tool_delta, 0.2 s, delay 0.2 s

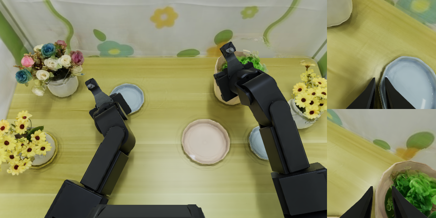R 162 632 445, -30 64 70, 87 -12 48, 29. L -165 742 412, -20 71 67, 85 -21 48, 15. Camera 757, 0 88 47, 100 0 0

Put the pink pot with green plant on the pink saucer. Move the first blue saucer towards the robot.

R491493505502498500471 L495497500501500500494
